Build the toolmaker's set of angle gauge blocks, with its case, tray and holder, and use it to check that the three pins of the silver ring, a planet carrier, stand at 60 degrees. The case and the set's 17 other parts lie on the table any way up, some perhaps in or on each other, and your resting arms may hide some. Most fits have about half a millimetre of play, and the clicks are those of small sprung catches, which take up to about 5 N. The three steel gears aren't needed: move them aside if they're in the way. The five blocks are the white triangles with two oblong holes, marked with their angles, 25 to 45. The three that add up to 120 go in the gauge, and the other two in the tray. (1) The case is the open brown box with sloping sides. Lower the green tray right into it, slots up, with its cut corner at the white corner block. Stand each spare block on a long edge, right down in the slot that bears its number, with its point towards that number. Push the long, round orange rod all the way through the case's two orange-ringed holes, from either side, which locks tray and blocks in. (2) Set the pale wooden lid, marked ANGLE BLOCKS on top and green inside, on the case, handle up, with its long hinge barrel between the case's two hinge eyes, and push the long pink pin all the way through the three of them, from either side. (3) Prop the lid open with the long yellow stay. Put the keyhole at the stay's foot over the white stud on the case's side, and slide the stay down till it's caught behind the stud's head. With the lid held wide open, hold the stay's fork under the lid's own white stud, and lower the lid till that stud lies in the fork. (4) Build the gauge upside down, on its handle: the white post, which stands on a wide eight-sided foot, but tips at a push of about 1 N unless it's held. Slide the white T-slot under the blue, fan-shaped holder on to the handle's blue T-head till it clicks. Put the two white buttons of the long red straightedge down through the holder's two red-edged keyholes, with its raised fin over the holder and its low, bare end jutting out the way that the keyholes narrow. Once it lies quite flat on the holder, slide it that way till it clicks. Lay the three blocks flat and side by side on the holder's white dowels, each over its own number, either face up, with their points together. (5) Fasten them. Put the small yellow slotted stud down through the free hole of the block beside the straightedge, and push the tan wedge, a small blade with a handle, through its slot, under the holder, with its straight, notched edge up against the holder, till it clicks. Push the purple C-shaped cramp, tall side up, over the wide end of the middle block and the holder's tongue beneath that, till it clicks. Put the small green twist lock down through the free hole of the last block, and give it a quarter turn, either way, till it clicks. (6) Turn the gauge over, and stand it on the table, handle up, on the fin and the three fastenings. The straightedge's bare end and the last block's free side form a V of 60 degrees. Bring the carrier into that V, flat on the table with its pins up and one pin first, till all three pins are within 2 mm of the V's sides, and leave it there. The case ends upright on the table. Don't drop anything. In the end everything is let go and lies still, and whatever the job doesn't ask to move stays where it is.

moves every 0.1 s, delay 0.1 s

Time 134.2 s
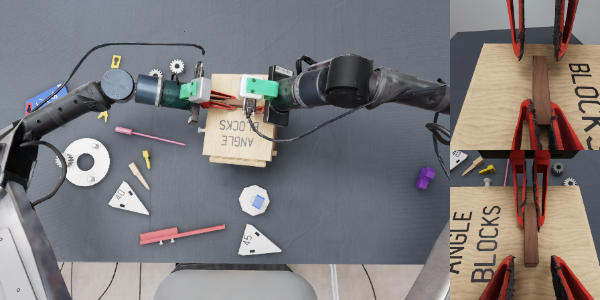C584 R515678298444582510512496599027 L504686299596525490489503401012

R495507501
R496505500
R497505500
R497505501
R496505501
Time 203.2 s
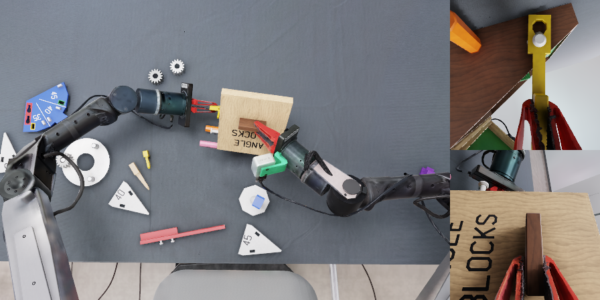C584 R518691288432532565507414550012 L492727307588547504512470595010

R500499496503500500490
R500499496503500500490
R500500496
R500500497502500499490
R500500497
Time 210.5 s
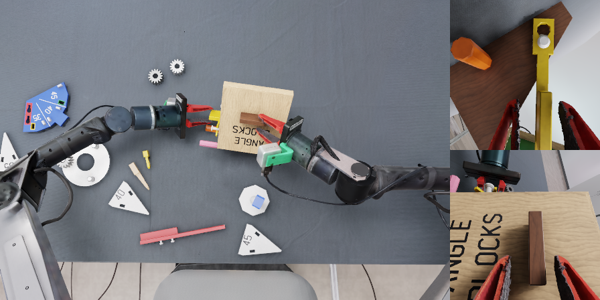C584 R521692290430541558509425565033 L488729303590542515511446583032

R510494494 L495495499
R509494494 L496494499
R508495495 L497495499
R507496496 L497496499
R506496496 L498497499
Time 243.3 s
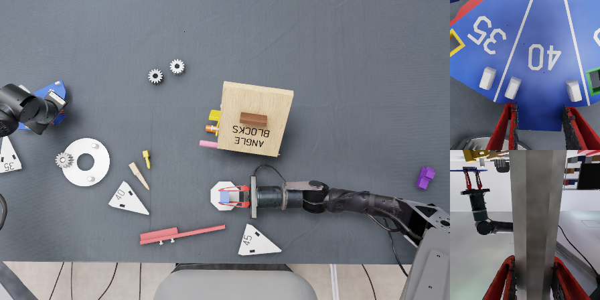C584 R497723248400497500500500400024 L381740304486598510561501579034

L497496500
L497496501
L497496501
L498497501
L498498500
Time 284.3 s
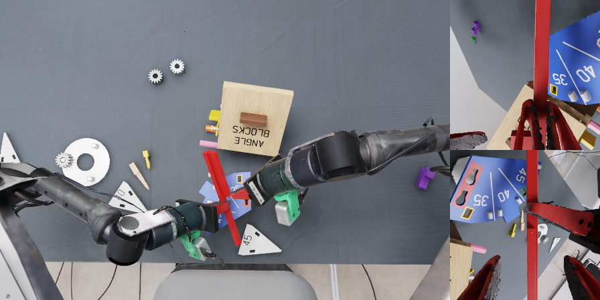C584 R508676254440578481440440447048 L499693246567571522426566511010

hold
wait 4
R497504498500500500477
R494508496499499501477
R492510494499498501487
R494508495
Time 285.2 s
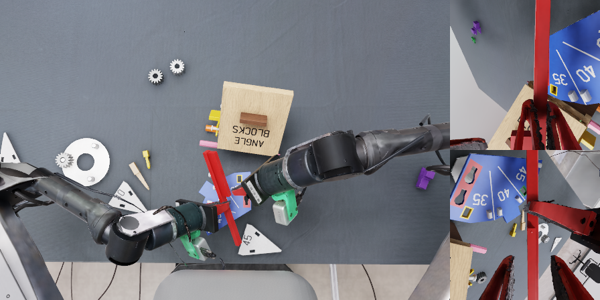C584 R506678254440578481439441447026 L499693246567571522426566511010

R494507496
R494508497
R494509496
R494508496
R496505496
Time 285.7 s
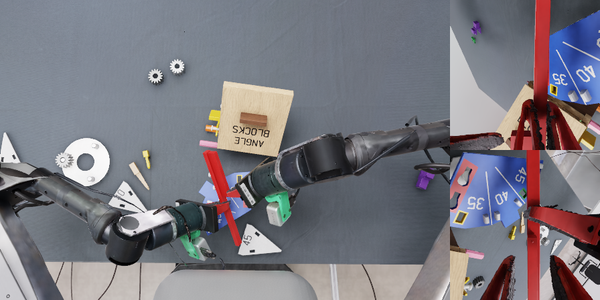C584 R504681253440578481439440448026 L499693246567571522426566511010

R496505496
R496506497
R496507497
R496506497
R497504497
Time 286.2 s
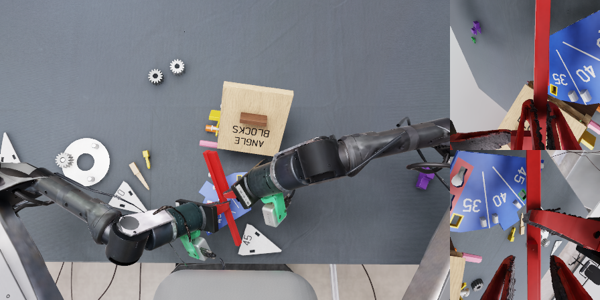C584 R502683253440578481439440447026 L499693246567571522426566511010

R498504497
R498504498
R497504497
R497504497
R497503497
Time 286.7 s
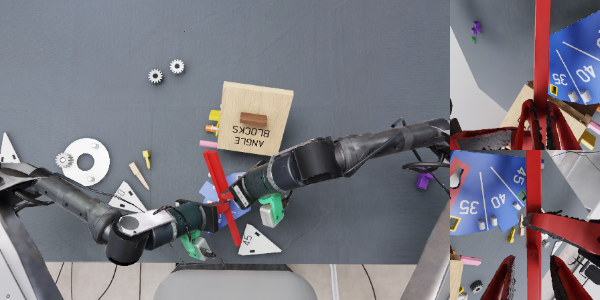C584 R501684252440578481440440448026 L499693246567571522426566511010

R498503498
R498503498
R498503498
R498503498
R498503499
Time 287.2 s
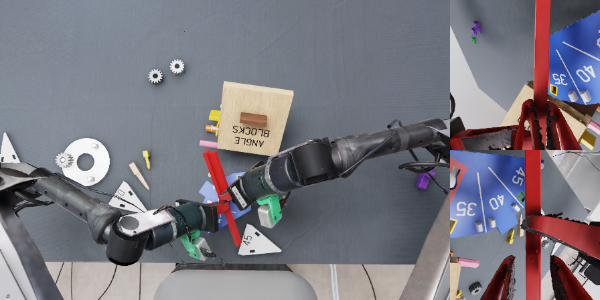C584 R500685252440577481440440447026 L499693246567571522426566511010

R498503500
R498503501
R498503500
R498503499
R498504499
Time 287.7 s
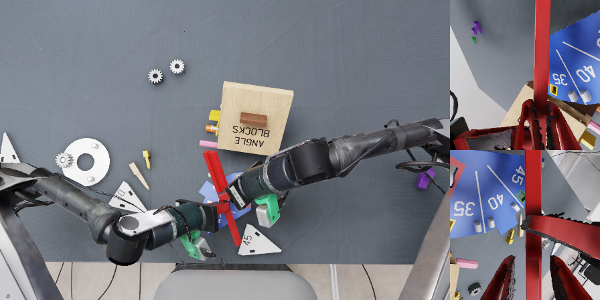C584 R500686252440577481440440447026 L499693246567571522426566511010

R499503499
R499502499500501500475
R500502500500501500474
R500502499500499500488
R500501499500499500492
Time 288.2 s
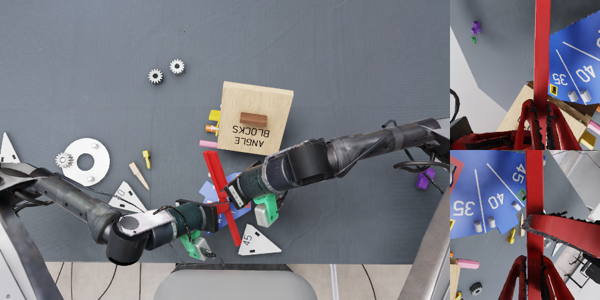C584 R499687253440577481439440448009 L499693246567571522426566511010

R500501499500500500492
R500501499500500500492
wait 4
L501499500501500499517
L501499500501500499517
L500500499500500500513
L499502498
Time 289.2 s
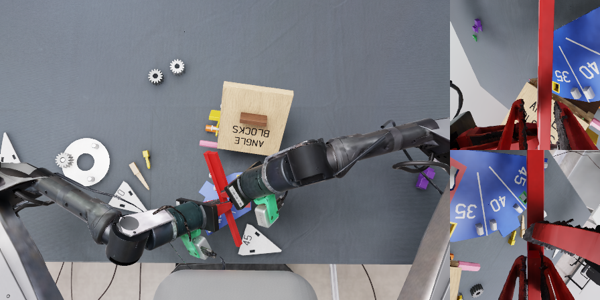C584 R500688252440578481439440448009 L499692247567570523426567512025

R500498501 L499501499
hold
hold
L497497499
L493494498
L491492498
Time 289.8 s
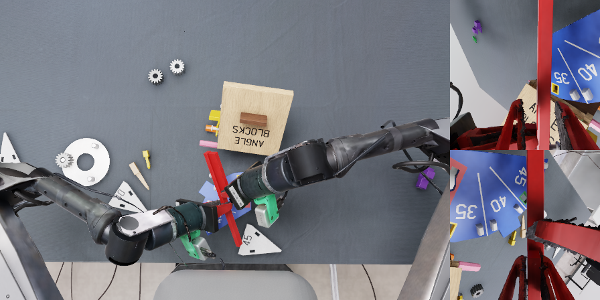C584 R500688252440578481439440448009 L499692246567571522426567512026

L490492499
L490490498
L489489498
L489490499
L489490499
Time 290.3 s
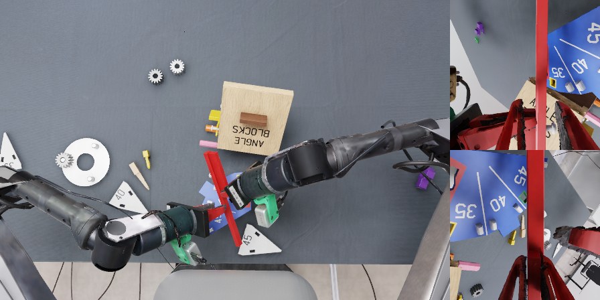C584 R500687252440578481439440448009 L494687244567571522426566512026

L489489498
L490489499
L493494501
L496498501
hold
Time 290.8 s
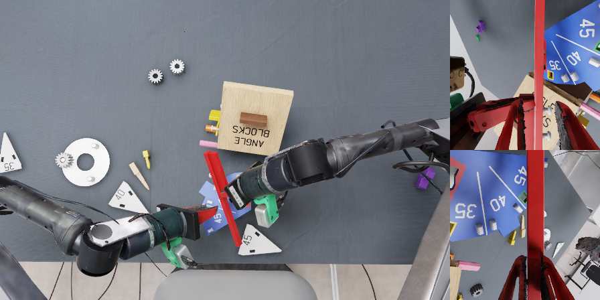C584 R500687252440578481439440448009 L491684244567571522426566512026

hold
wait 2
L500500499499499500500
L501502497496498498500
L503504493492497497500
L503506490488496495500
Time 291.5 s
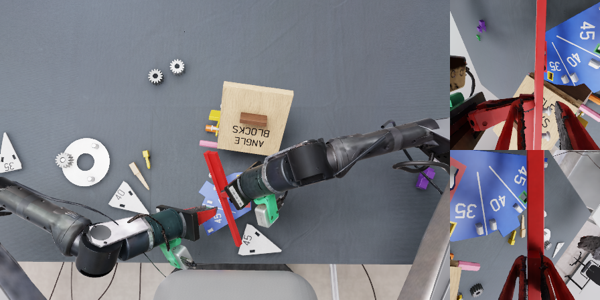C584 R500687252440578481439440448009 L491684243568570521427568507026

L504508486483495493500
L504509484479492493500
L505510483476490492500
L507509481472490491500
L506509479468488490500
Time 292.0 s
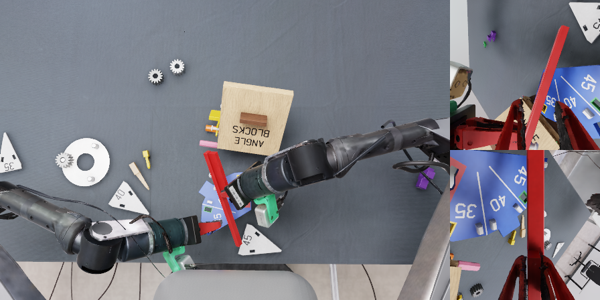C584 R500687252440578481439440448009 L494687233577564503439574471026

L506507479466487490500
L506506477463487490500
L505504478460486491500
L504502480458485491500
L504500482456485490500
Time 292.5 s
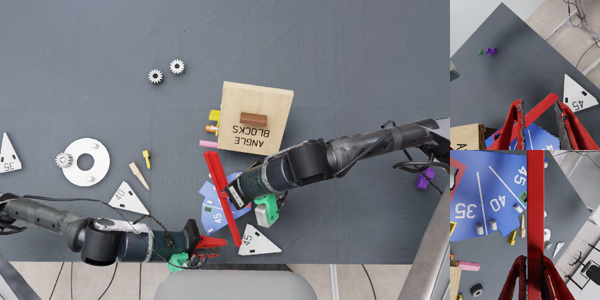C584 R500687252440578481439440448009 L498687222588545485464544418026

L503499484454485490500
L501498487452485491500
L499498491451485491500
L497498495450485491500
L494499498449486491500
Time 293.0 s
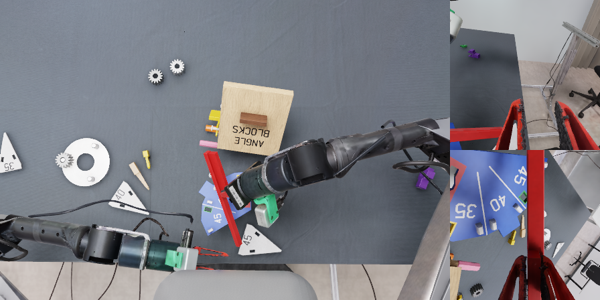C584 R500687252440578481439440448009 L499682216598512484489467406026

L492500501449486491500
L489503505449486491500
L487506507451486490500
L484509509452487490500
L481512510453487489500
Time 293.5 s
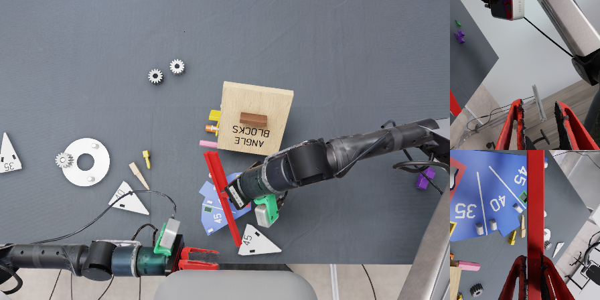C584 R500687252440578481439440448009 L494681219599488508491406467026

L478515510456487489500
L476519509456487488500
L474521508459487488500
L473523507461487488500
L472524505464487489500
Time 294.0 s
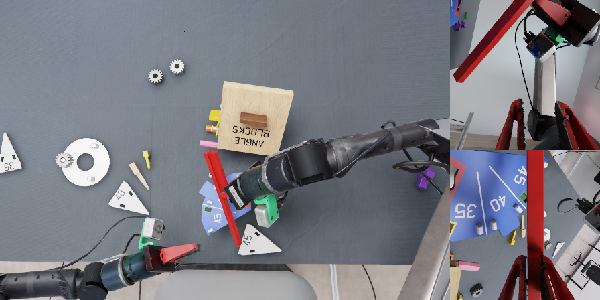C584 R500687252440578481439440448009 L482686225590483541468411533026

L472525503467488489500
L472525501470488489500
L473525499473489491500
L474523497476489491500
L476521496479490492500
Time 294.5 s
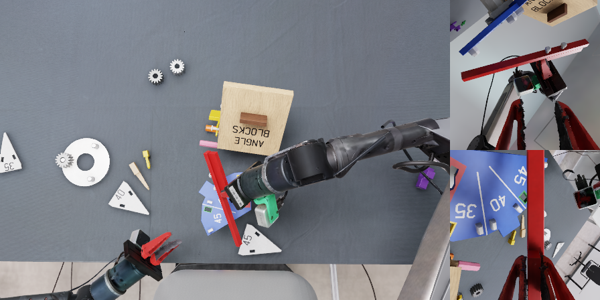C584 R500687252440578481439440448009 L469696228576493565442446561026

L479519495482491493500
L481516495485493495500
L485513495488494496500
L489510496492495497500
L494508497495498498500
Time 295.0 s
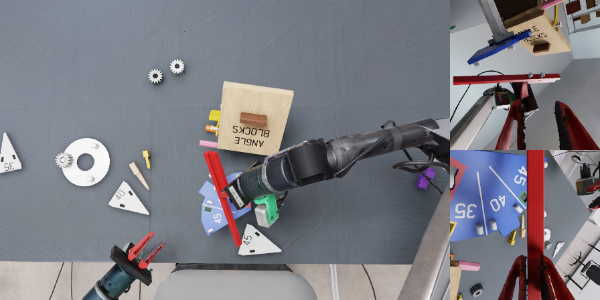C584 R500687252440578481439440448009 L460702227567501575430467563026

L497505498
L498503499
L499502499
L500502499
L500502499
L500502499
L500502499
hold
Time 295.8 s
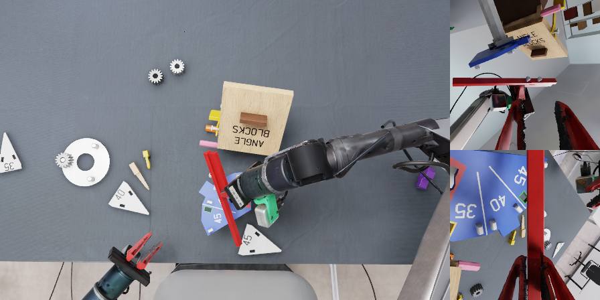C584 R500687252440578481439440448009 L460703226566503575429469564026

L501502501499499500500
L502505505498498500500
L505510511496497499500
L509513516495496498500
L514516520494495498500
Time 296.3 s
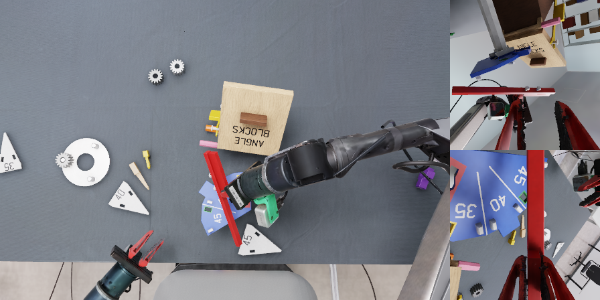C584 R500687252440578481439440448009 L460708229563509577427473563026

L519519522493495498500
L524520522492496497500
L529520521490498497500
L534518519490500497500
L537515516491501497500
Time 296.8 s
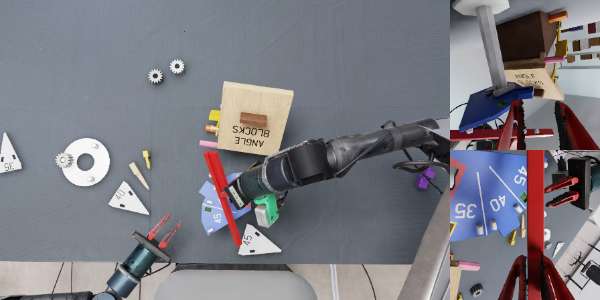C584 R500687252440578481439440448009 L471721238559523577424485563026

L538513513491502497500
L539510509491504497500
L537507507492505497500
L532504505494505497500
L525501504497504498500
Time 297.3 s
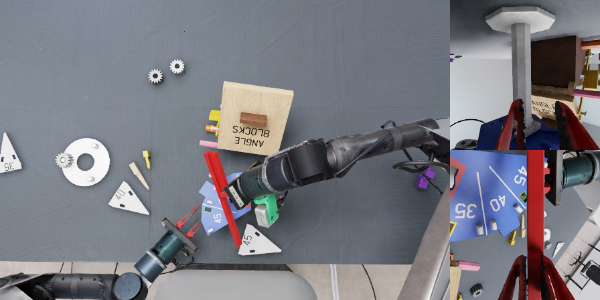C584 R500687252440578481439440448009 L486728240564534569427499569026

L517499503498502499500
L509498502
L504497501
L502498501
L502498501
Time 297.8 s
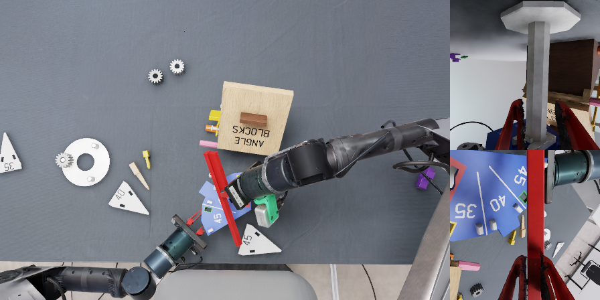C584 R500687252440578481439440448009 L490728241566535567429500570026

L502498501
L502498501
hold
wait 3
L503501504501500500522
L507502508501500500522
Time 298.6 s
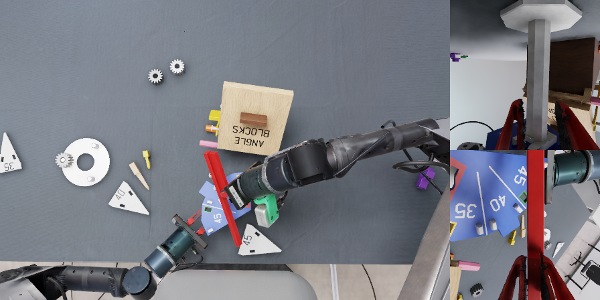C584 R500687252440578481439440448009 L491728242566535567429500570036

L508503509500500499511
L508502508
L507502508
L507501507
L506501507
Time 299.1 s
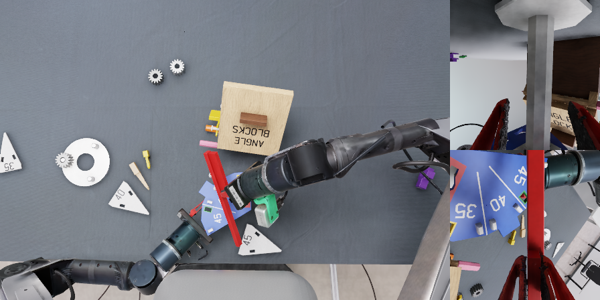C584 R500687252440578481439440448009 L494729245566534567429500570047

L505502506
L505503505
L504503505
L504502504
L504502504
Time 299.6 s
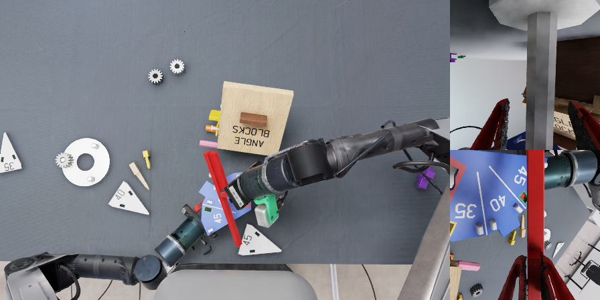C584 R500687252440578481439440448009 L497730248566534567429500570047

L502501503
L502502502
L502502503
L502502503
L502501503
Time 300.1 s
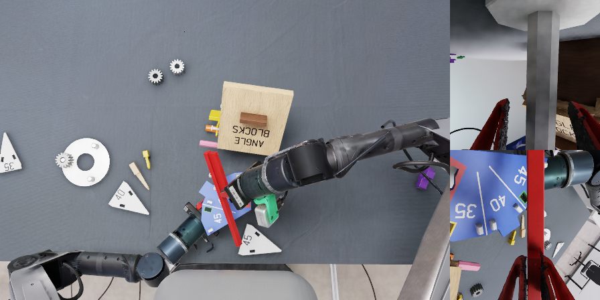C584 R500687252440578481439440448009 L498730249566534567429500570047

L502502502
L502502502
L501502502
L501501502
L501502502
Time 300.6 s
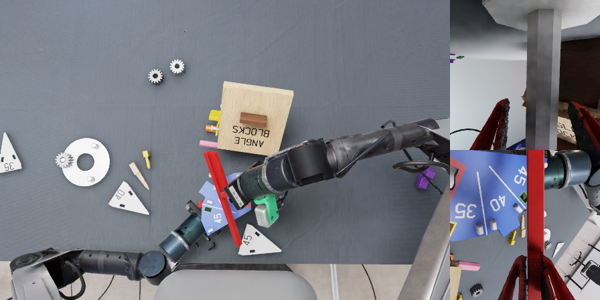C584 R500687252440578481439440448009 L499731250566534567429500570047

L502502502
L502502502
L502501502
L501501502
L501501502
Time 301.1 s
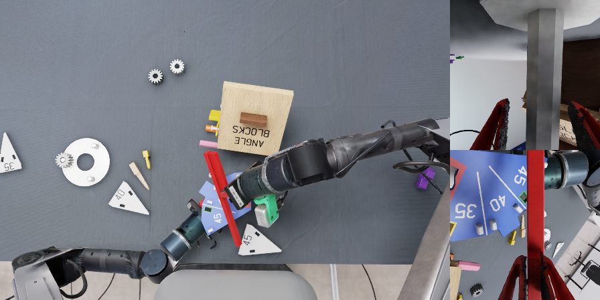C584 R500687252440578481439440448009 L500731250566534567429500570047

L501502502
L501502502
L501501501500500500460
L500501500500500500460
L500501500500500500468
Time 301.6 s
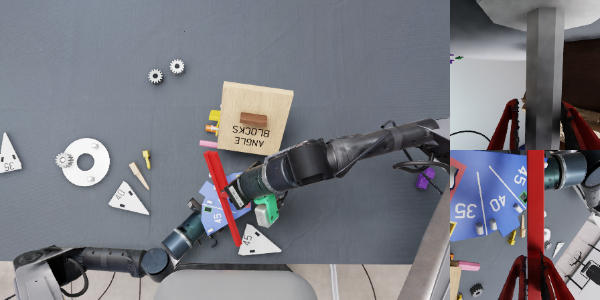C584 R500687252440578481439440448009 L500731251566534567429500570024

L500501500500500500477
L500501500500500500477
L500501500500500500477
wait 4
R501503499499501498492
R504510498494505491492
R508519497488510482492
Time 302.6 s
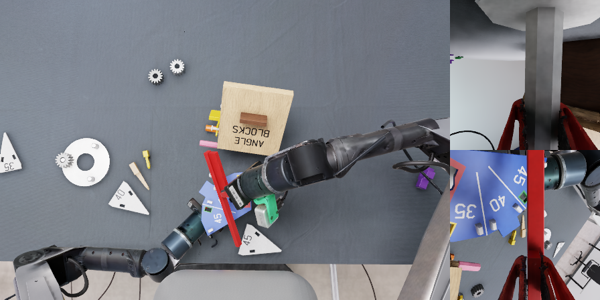C584 R501689252443580480434442452009 L500731251566534567429500570024

R510525494485514475492
R513525490485516470492
R515522487486515468492
R515516487488514468492
R513511488492512471492
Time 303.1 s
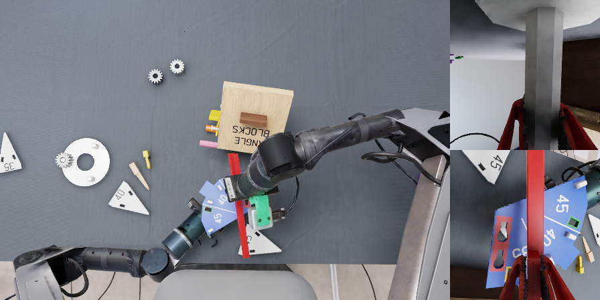C584 R510699249482594470403479490009 L500731251566534567429500570024

R510506490495508478492
R505503492497504486492
R501502496498502494492
R499501498
hold
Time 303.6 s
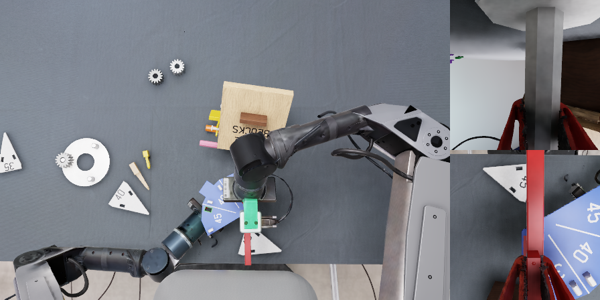C584 R513701247500594466400500499009 L500731251566534567429500570024

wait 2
R501502499
R501503499500499500492
R501503499
R501503499
R501503500
R501503500501500501492
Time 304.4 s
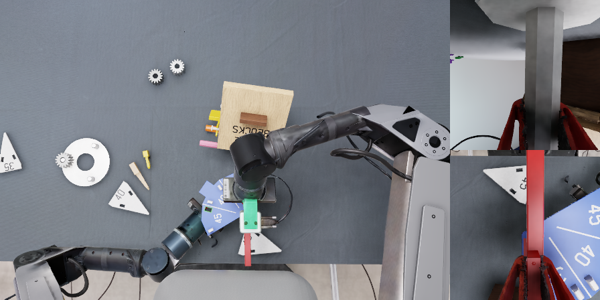C584 R513702246500594466400500499009 L500731251566534567429500570024

R501503500
R501503499
R501503499
R501503499
R501503499
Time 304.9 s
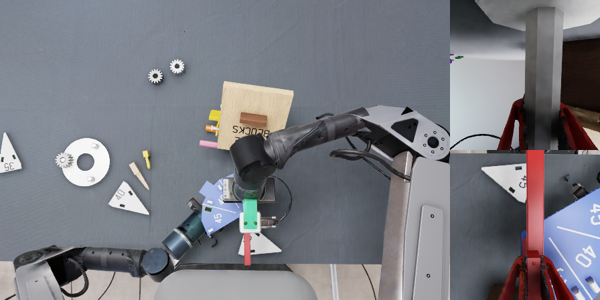C584 R513703247500594466400499499009 L500731251566534567429500570024

R501503499501500501492
R501502499
R502501500
hold
hold
